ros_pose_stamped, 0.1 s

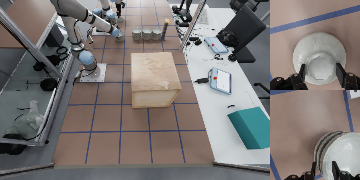R 233 103 101, 8 29 -95, 24 92 30, 31. L 229 602 56, 0 0 -100, -24 -97 0, 56. Camera 415 -1128 997, 2 48 -88, 100 -1 2
right_pose: {position: {x: 0.2327, y: 0.1028, z: 0.1011}, orientation: {x: 0.126, y: 0.981, z: 0.149, w: 0.021}}
right_gripper: {position: 0.0311}
left_pose: {position: {x: 0.2291, y: 0.6016, z: 0.0563}, orientation: {x: 0.993, y: -0.122, z: -0.002, w: 0.001}}
left_gripper: {position: 0.0559}

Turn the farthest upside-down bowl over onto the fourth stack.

right_pose: {position: {x: 0.2311, y: 0.0926, z: 0.1413}, orientation: {x: 0.136, y: 0.976, z: 0.169, w: 0.033}}
right_gripper: {position: 0.0396}
left_pose: {position: {x: 0.2348, y: 0.5870, z: 0.0922}, orientation: {x: 0.991, y: -0.131, z: -0.014, w: 0.028}}
left_gripper: {position: 0.0162}
